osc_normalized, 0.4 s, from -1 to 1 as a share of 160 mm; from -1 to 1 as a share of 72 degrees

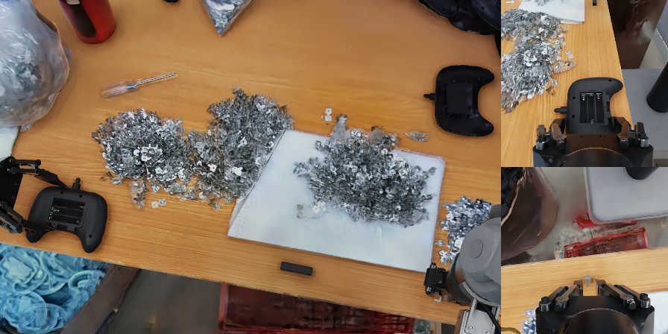R 339 -297 11, 1 -1 -100, 10 100 -1, 17. L 368 295 10, 1 -65 -76, -100 -1 0, 67. Camera 164 -43 1038, 30 5 -95, 18 -98 0

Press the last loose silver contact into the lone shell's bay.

[0.002, 0.001, -0.001, -0.001, 0.002, -0.002, 0.74, 0.000, 0.000, 0.000, 0.000, 0.000, 0.000, -0.36]
